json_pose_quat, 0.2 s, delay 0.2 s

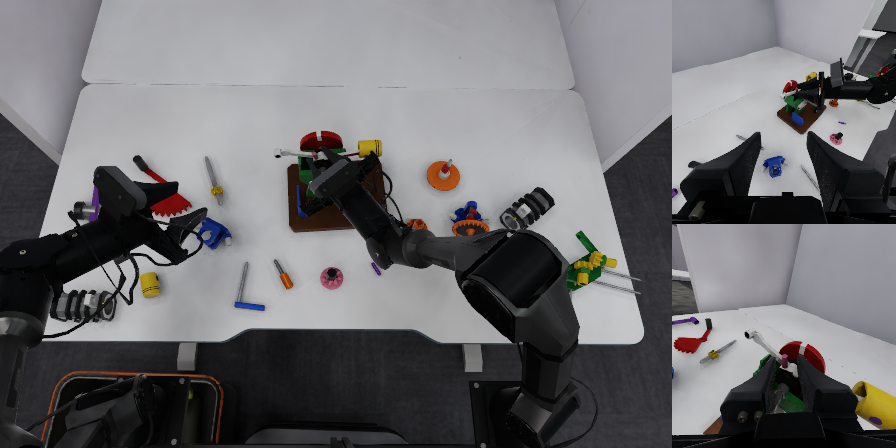R 426 28 141, 82 55 -18, 58 -78 23, 28. L 288 227 238, 66 -58 -48, -66 -75 -1, 59. Camera -1 3 849, 39 -1 -92, 1 -100 2
{"right": {"position": [0.426, 0.028, 0.141], "rotation": [0.112, -0.702, -0.310, -0.631], "gripper": 0.028}, "left": {"position": [0.288, 0.227, 0.238], "rotation": [0.177, 0.805, -0.305, 0.477], "gripper": 0.059}}

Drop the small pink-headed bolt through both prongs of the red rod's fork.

{"right": {"position": [0.411, 0.019, 0.145], "rotation": [0.114, -0.699, -0.313, -0.633], "gripper": 0.029}, "left": {"position": [0.281, 0.238, 0.221], "rotation": [0.163, 0.844, -0.268, 0.434], "gripper": 0.060}}
